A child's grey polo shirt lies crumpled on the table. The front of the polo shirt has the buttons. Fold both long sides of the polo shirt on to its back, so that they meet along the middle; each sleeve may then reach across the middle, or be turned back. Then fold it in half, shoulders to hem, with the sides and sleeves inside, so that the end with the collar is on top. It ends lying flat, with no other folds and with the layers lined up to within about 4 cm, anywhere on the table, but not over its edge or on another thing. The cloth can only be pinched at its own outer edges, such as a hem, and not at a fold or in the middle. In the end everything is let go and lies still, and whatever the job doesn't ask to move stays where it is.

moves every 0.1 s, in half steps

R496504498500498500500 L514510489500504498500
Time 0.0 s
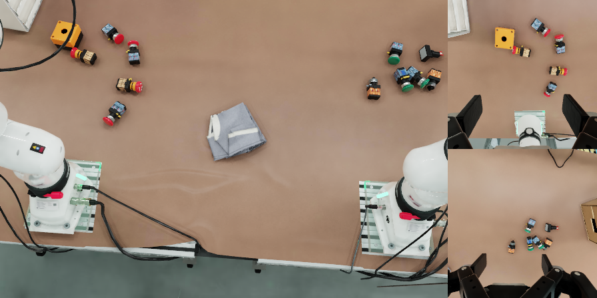C570 R636702460504600495600497506089e636641346 L382696461495599485599503489089e376639353

R492510494500494500500 L527518481502508498500
R486516491500490500500 L549532466504516496495
R482522489502486500500 L564538453506520494495
R479522487502486502500 L568538441508524494495
R479522483502484502500 L569538433508524492500
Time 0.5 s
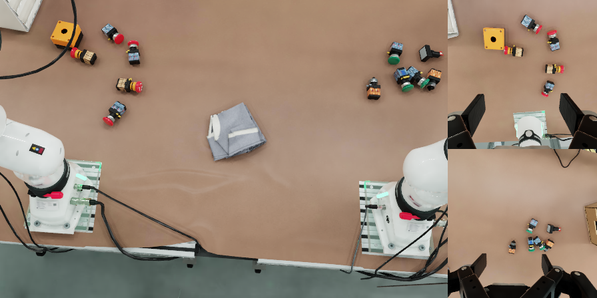C570 R634706460504600494599497511089e635641346 L391704457495599485598502480084e377638349

R481518479504484502500 L567538431510524492500
R479516477504484502500 L565538429510526492500
R485508475504486502500 L550528444508520492500
R483508473504486502500 L550530444508520492493
R483508473504486502500 L554532444508522492493
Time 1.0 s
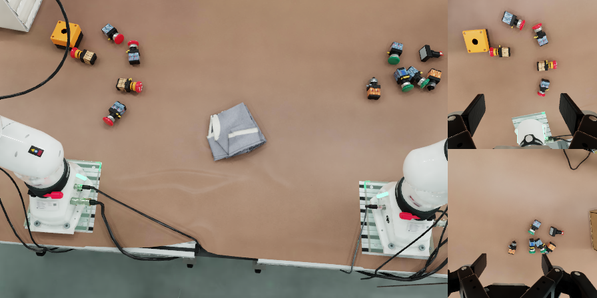C570 R631710459504600494598498518089e635640344 L401710448496599488595500469084e375636340

R481512471504484502500 L564538441510524490493
R483508475504486502500 L554528448508518490500
R483510473504486502500 L558528446508518490500
R483510473504486502500 L560528443507520488500
R481512473504484502500 L568534441507524488500
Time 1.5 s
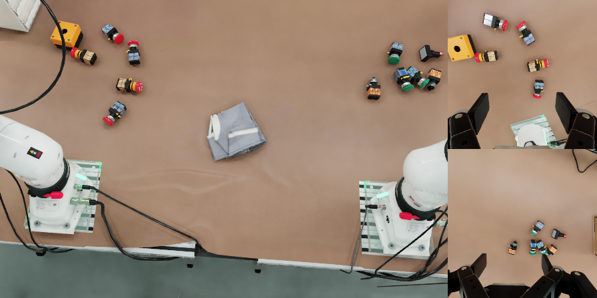C570 R628714457504600494597498524089e634640342 L411718441497600491591499458077e374636334

R485508475504486502500 L554526450508520490500
R483508475504486502500 L556528448508520490493
R483510475506486502500 L560528445507520488493
R481512473506484504500 L568534439507522488493
R485508475504488502500 L552524448506518490500
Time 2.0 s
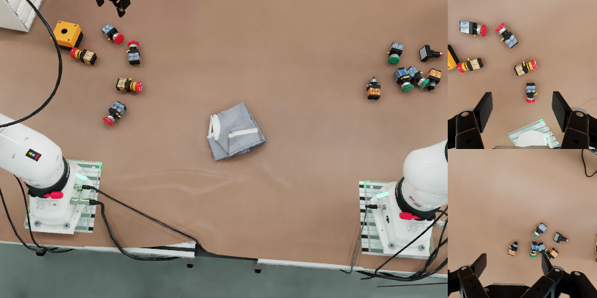C570 R624718455504600495595498532089e634639340 L423726432499600494584497446070e373636329

R483508473504488502500 L554526448508518490500
R481508473504486504500 L558528448507520488500
R479512473504484504500 L566532441507522488500
R483508475504486504500 L552524450506518490500
R481508475504486504500 L554524448506520490493
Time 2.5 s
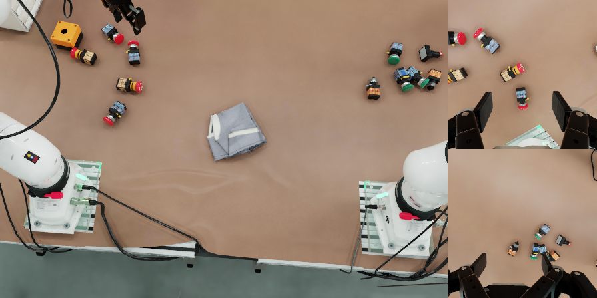C570 R621721453504600495592498539089e634638338 L433733424501600496578496437070e372636327

R481508475504486504500 L558526448507520488493
R477510473504484504500 L564532443507522488493
R481506475504488504500 L550524450506518490500
R481508473504488504500 L552524448506520490500
R481508473504486504500 L556524448506520488500
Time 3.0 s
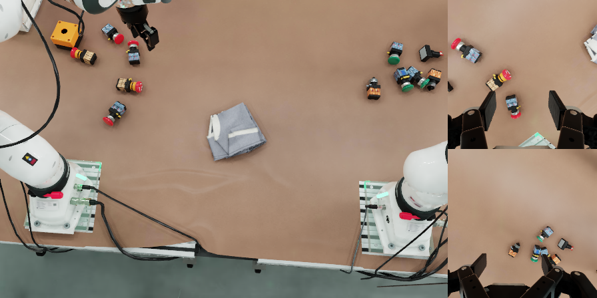C570 R618725451504600496589498545089e633638337 L444740416504600497570495428063e373636326

R479510473504484506500 L564530445507522488500
R481506475504488506500 L550522454506518490500
R481508475504488506500 L552526452506518490493
R477508473504486506500 L558528452506520490493
R475510473504484506500 L566534447506522490493
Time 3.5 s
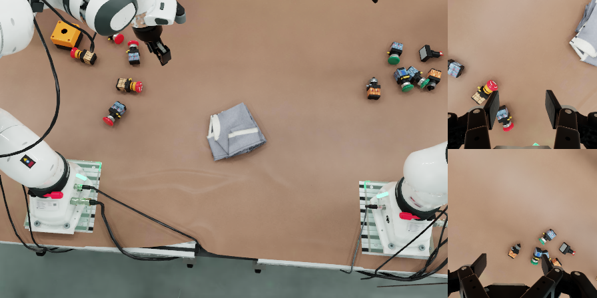C570 R616729449504600496586499551089e633638336 L454747408507600500561496421056e373636326

R477506475504488506500 L554528456504518490500
R477506473504488506500 L558534458502518490500
R477508473504486506500 L562538459502520490500
R477510473504486506500 L572546455504522492500
R481506475504488506500 L561538463502518492500
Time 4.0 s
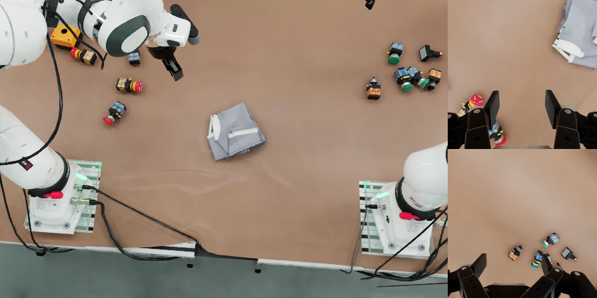C570 R613732448504600497582499557089e632638335 L463752401511599502552496415056e375636326

R479506475504488506500 L564540459502520492493
R479506473504486506500 L566542459502520492493
R475508473504484506500 L572546455502522492493
R479504475504488506500 L558538462502518492500
R479506473504488506500 L562540459502518492500
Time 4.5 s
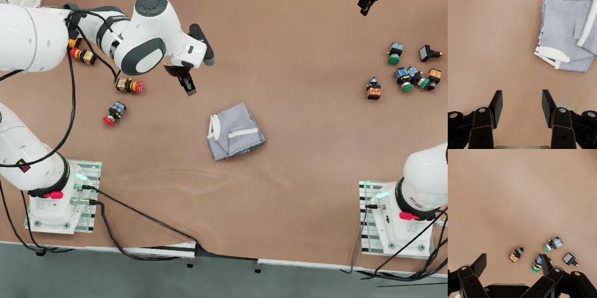C570 R609736446504600497578499563089e632637334 L475760392514599502540497408048e381636331

R479506473504488506500 L564540459502520492500
R477508473504486508500 L572544453502522492500
R479504475504488506500 L560536461502518492500
R479506475504488506500 L564538459502518492493
R479506473504486506500 L570538459502520492493
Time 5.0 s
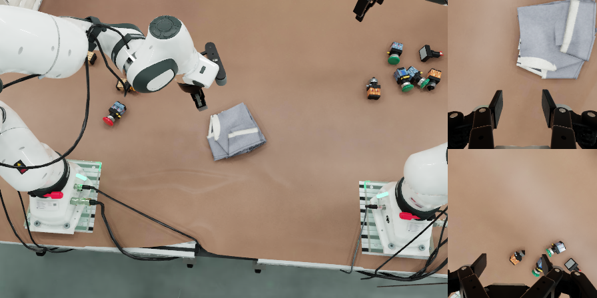C570 R606740444503600498573499568089e632637333 L484768384517599503529498404045e387637335

R477508473504484506500 L578542455502522492493
R481504475504488506500 L567534465502518492500
R481504475504488506500 L569536465502518494500
R481504475504488506500 L565536469502518494500
R481502475502488506500 L565534471504520494500
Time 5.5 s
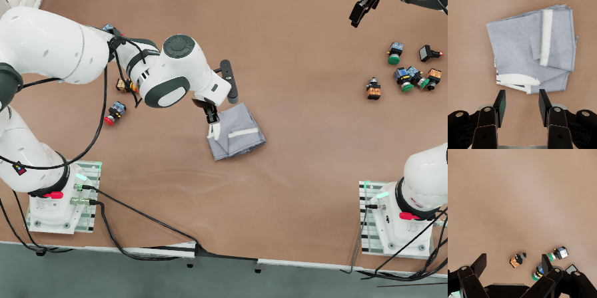C570 R604743442503600498569499572089e631637333 L493774377520598502521497402041e394639339

R485498477502490506500 L553526480504516496500
R485496479502492506500 L547524484504514496500
R487496483504492506500 L542520488504514496500
R487496483504494506500 L540516488504512496500
R487496483504494506500 L536514489504512496500
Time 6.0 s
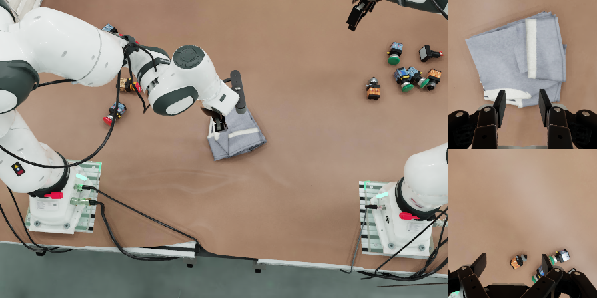C570 R602745441503600498566499575089e631637333 L500779372522598500513497401041e401641343

R489494482504494506500 L532510493504510498500
R491492482504494506500 L528508495504510498495
R491490482502496506500 L526506497504508498495
R491488482502496506500 L524506497504506496500
R491488484502496506500 L522506497504506496500
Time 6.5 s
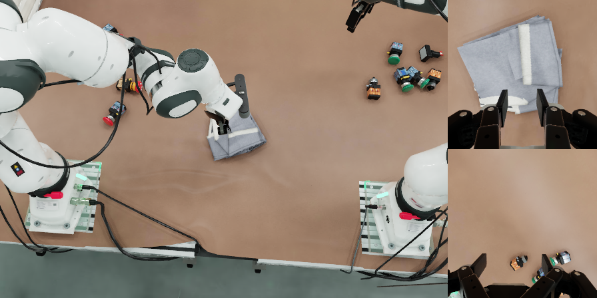C570 R601746440502600499565500576089e631637333 L503780371522597500510498401036e403642344

R491488484502496506500 L520506497504506498500
R493490484502496506500 L520506497504506498500
R493490482504496506500 L522506497504506498500
R493490482504496506500 L522506497504506498500
R493490484504496506500 L520504499504504498500
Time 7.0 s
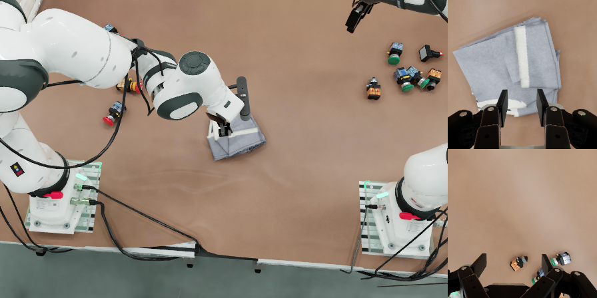C570 R601746440502600499564500577089e631637332 L504781370523597500508499400036e404643344

R493488484502498504500 L518504501
R493486484 L516502501
R493486484 L514502503
R495488486 L514500503
R498490488 L512500502
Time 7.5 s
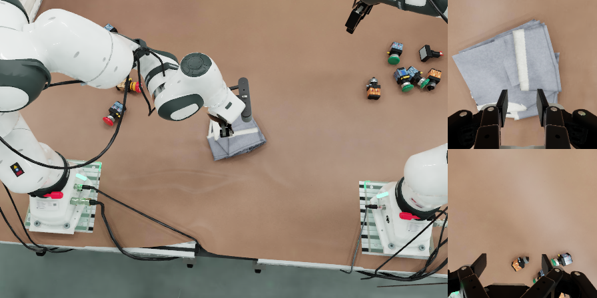C570 R600745438501600499563500577089e631637331 L505781370523597501507500400036e405643345

R500496494 L508502502
L504502502
R500504502
R498504504
R498504504
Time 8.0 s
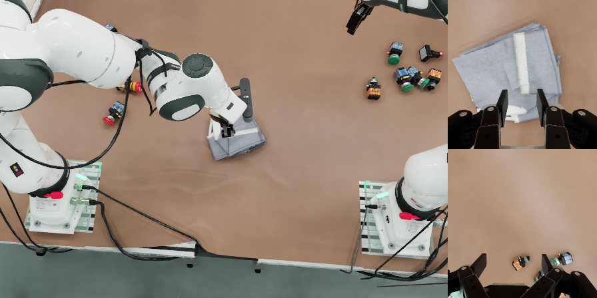C570 R600744437500600500563500578089e631636329 L506781370524597502507500400036e405643345

R498502506
R498502506
R498502506
R498502504
R498502504
R498502504
R498502504 L498518500
R498502504 L498532500
R498502504 L498544500
R498502504 L498550500
R498502506 L498546500
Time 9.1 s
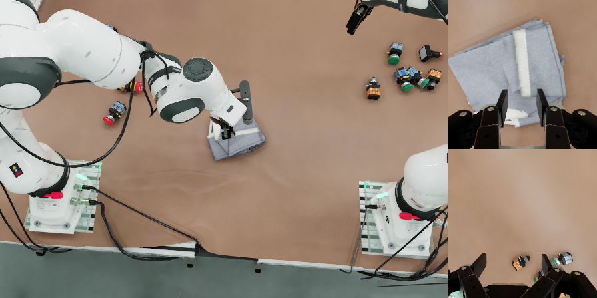C570 R600745437500600500563500578089e631636329 L506786370524597502507500400036e408645347

R498500506 L498538500
R498500504 L500530500
L502518500
L502516500
L502516500
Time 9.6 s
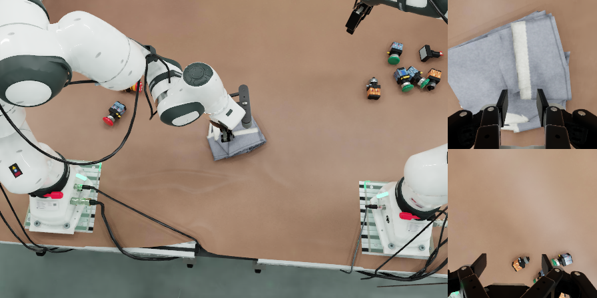C570 R600745438500600500563500578089e631637330 L506791370524597502507500400036e411647349

L502520500
L502518500
L502514500
L502508502
L502504502
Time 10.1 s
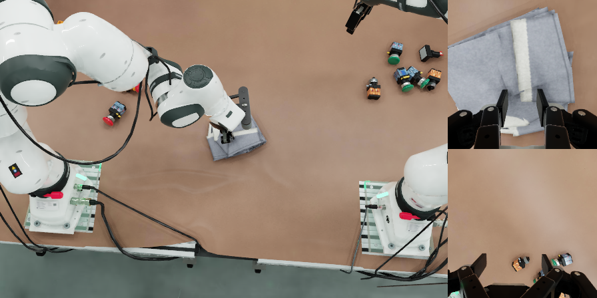C570 R600745438500600500563500578089e631637330 L506793370524597502507500400036e413648350

hold
L502500502500500500463
L500500500500500500463
L500500500500500500464
L500500500500500500481
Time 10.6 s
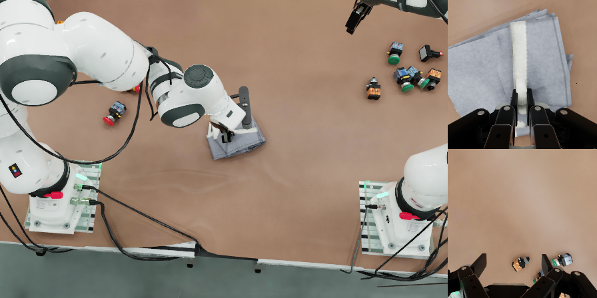C570 R600745438500600500563500578089e631637330 L506793370524597502507500400012e413648350

L500500500500500500488
L500500500500500500488
L500498500496496506488
L498496498493494512490
L496490496485488525490
